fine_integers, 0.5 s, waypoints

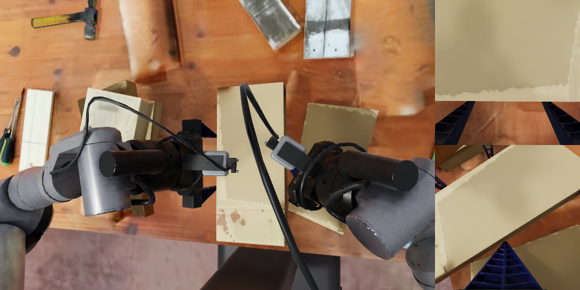R 288 -140 99, 14 60 -78, 85 -48 -22, 0. L 289 16 98, 1 -35 -94, -100 -1 0, 103. Camera 322 -210 804, 0 30 -95, 1 -95 -30
28778,-13982,9880,-22725,-12152,-5916,0,28916,1557,9809,20407,-20140,3704,10340

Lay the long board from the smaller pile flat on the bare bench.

28340,-10081,9965,-21977,-11919,-5948,0,28731,2819,10190,20158,-20539,3789,10340
